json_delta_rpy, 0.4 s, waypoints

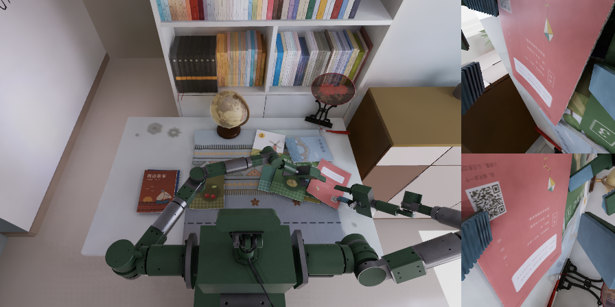R 351 -468 52, 57 63 -53, 35 39 85, 70. L 417 -363 67, 5 -76 -65, 36 62 -70, 86. Camera -191 36 1191, 56 1 -83, 0 -100 -1

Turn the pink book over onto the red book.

{"right": {"position": {"x": 0.0, "y": 0.0, "z": -2.0}, "rotation": {"roll": 0.1, "pitch": 0.0, "yaw": 0.0}, "grip": 0.63}, "left": {"position": {"x": 0.1, "y": -0.2, "z": -0.1}}}
